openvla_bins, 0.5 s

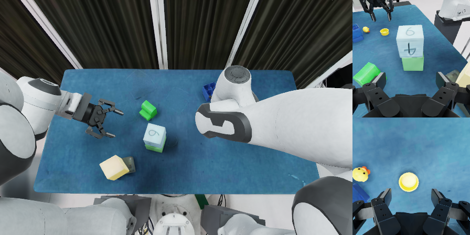R 165 3 839, 0 37 93, -27 90 -35, 67. L -228 28 770, 80 38 46, -25 91 -32, 85. Camera 870, 0 -36 -93

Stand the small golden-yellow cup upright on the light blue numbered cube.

129 132 141 128 128 128 203 128 128 128 129 128 128 254
